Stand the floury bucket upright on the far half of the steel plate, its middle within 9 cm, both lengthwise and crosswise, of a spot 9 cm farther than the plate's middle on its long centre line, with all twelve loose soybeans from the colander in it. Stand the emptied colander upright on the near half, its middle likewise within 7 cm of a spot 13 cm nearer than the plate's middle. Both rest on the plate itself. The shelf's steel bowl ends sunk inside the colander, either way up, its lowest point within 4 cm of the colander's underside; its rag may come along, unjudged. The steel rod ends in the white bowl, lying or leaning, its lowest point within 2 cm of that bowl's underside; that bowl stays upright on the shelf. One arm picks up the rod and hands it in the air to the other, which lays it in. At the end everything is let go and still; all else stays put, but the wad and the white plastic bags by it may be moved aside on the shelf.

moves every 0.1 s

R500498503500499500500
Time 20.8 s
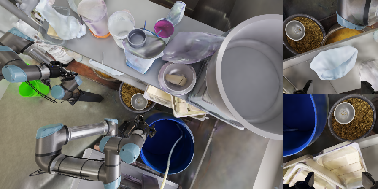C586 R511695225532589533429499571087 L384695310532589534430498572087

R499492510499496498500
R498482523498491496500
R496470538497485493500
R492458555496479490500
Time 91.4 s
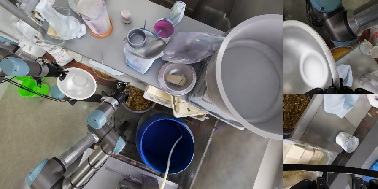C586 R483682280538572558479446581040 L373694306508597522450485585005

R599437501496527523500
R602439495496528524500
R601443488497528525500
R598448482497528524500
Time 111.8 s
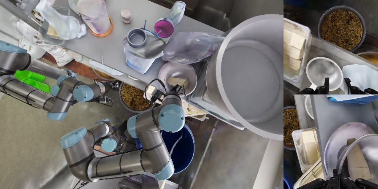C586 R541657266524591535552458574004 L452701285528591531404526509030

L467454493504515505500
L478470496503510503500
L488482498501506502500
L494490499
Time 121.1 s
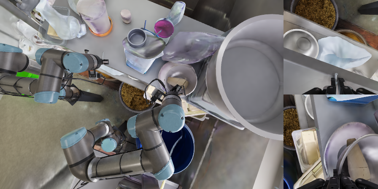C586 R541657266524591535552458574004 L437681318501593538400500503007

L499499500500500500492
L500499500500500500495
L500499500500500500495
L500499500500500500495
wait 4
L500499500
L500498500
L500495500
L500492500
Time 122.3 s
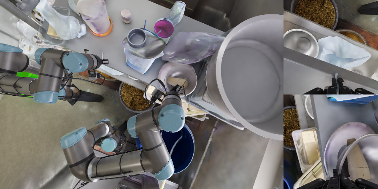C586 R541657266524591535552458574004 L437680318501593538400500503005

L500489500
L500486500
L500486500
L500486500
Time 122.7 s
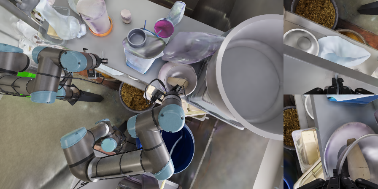C586 R541657266524591535552458574004 L437677318501593538400500503005

L500488500
L500491500
L500494500
L500496500
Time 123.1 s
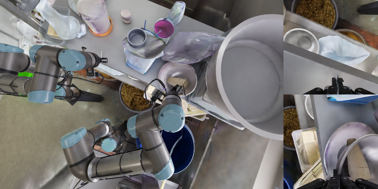C586 R541657266524591535552458574004 L437675318501593538400500503005

L500498500
hold
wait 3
R495496497501502500497
R483487488504507500497
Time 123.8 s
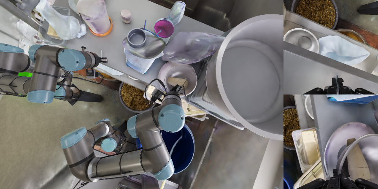C586 R540657265525590535552457574004 L437674318501593538400500503005

R464476476509515499497
R443467464515523498497
R425462456520529498497
R413464453523532498497
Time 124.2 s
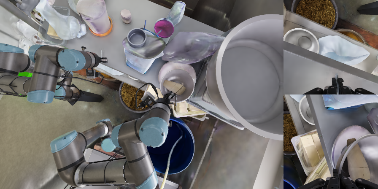C586 R529650258532586539563450560004 L437674318501593538400500503005

R410471455524532498497
R417480461523529498497
R434488471518523499497
R455494481513515499497
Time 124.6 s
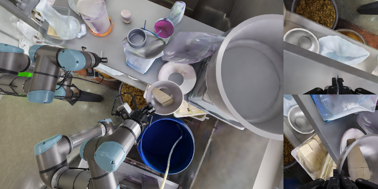C586 R509644248544578545573440533004 L437674318501593538400500503005

R473497489508509500497
R486499494504505500497
R494500497502502500497
R497500499
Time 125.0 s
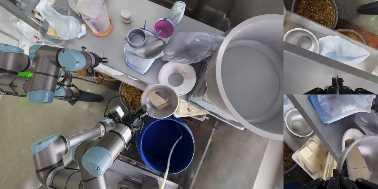C586 R504644246546575546574438526004 L437674318501593538400500503005

hold
hold
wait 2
R499506500498500500497
R493521500494499500497
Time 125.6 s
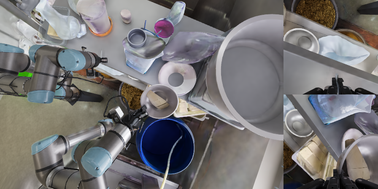C586 R503644246546575546575438526004 L437674318501593538400500503005

R484544498488497499497
R473569496481494498497
R463591491475492496497
R455608486469490493497
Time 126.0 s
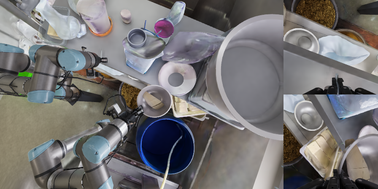C586 R498658246546581538573442536004 L437674318501593538400500503005

R451616479466488490497
R449616474464487487497
R452609469465487484497
R457596468468487483497
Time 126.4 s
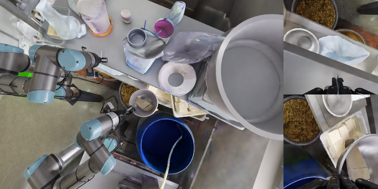C586 R486686240550584518563450559004 L437674318501593538400500503005

R465578470474488484497
R475557476481491487497
R484536484488494491497
R491520490493496494497
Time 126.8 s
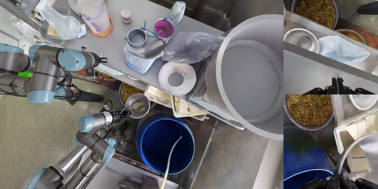C586 R479702234558581508552455572004 L437674318501593538400500503005

R495510495496498497497
R498504497
R499502499
hold
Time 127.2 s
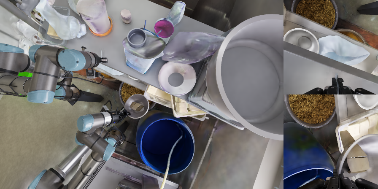C586 R478703234560580507551456574004 L437674318501593538400500503005

hold
hold
hold
R502501504
R505505516501499501497
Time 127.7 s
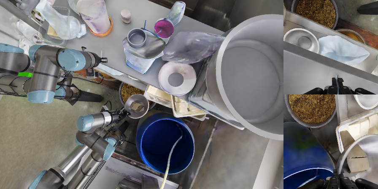C586 R478704234560580507550456574004 L437674318501593538400500503005

R510511533503497502497
R516518554505494504497
R520528576508492505497
R523539595509489507497
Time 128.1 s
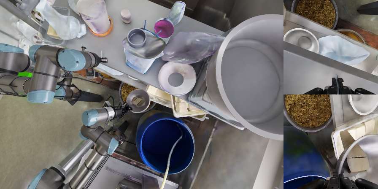C586 R482708245557581512549455575004 L437674318501593538400500503005

R524551611511488508497
R523563621512486509497
R517552596510489507497
R513560599510488508497
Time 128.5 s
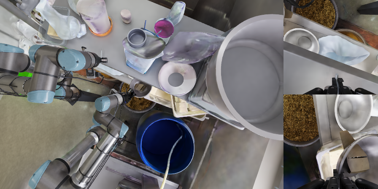C586 R487721271550583524544451575004 L437674318501593538400500503005

R509568600511487508497
R504580606512486509497
R502565584510488507497
R497572582510488507497
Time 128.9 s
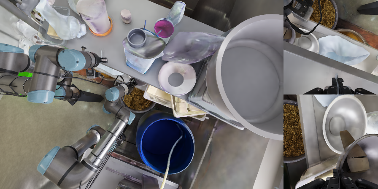C586 R489737294541584536540448575004 L437674318501593538400500503005

R493575577510487507497
R488580575510487507497
R484581570510487507497
R483576560509488507497
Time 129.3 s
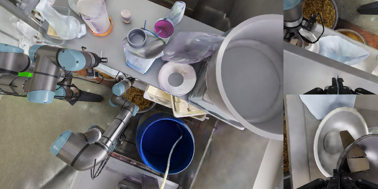C586 R487756312532582546535444575004 L437674318501593538400500503005

R483564548508490506497
R486548534506492504497
R491530522504495503497
R495517513503497501497
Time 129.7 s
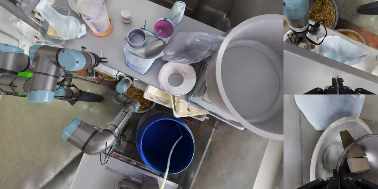C586 R484769321526581553532441574004 L437674318501593538400500503005

R497508507
R499503504
R500501502
hold
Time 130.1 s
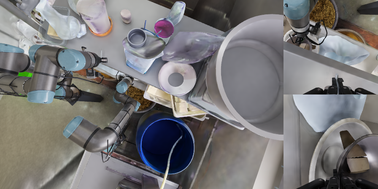C586 R483771322525580554532441574004 L437674318501593538400500503005

hold
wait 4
R500501500
R500502501499500501497
R500504502497500501497
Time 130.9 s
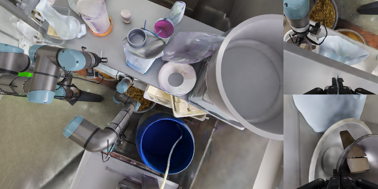C586 R483771322525580554532441574004 L437674318501593538400500503005

R501507503496500502497
R501509504495500502497
R501511505495500502497
R501510505495500502497
